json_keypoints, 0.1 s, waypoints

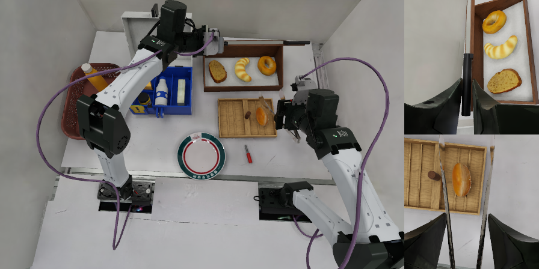R 274 -262 184, 70 11 -70, 16 -99 0, 57. L 484 -7 286, 34 -88 -33, -76 -6 -64, 11. Camera -26 25 839, 31 0 -95, 5 -100 2
{"right": {"points": [189.3, -275.4, 268.7, 267.6, -224.0, 184.4, 279.9, -300.2, 184.6]}, "left": {"points": [442.3, 98.0, 325.6, 471.8, -8.3, 275.7, 495.5, -6.5, 295.7]}}

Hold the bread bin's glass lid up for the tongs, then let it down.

{"right": {"points": [189.0, -276.0, 268.4, 267.3, -225.9, 183.9, 279.5, -298.9, 184.4]}, "left": {"points": [473.6, 104.1, 343.9, 504.1, -5.0, 302.1, 522.2, -3.8, 320.2]}}
